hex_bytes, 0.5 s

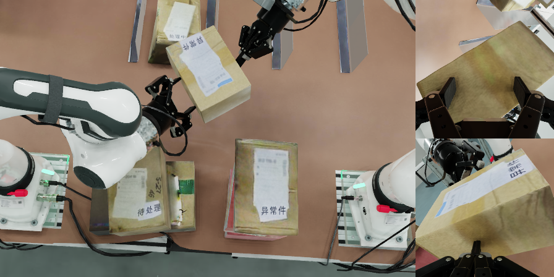R 89 870 496, -58 53 -62, -39 49 78, 0. L -48 885 413, 51 48 72, -44 -58 69, 80. Camera 1160, 1 95 31, 100 -1 0

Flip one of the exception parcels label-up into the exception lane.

7DD81B7F87EE80A80EFF98447D780880F80E8061E9
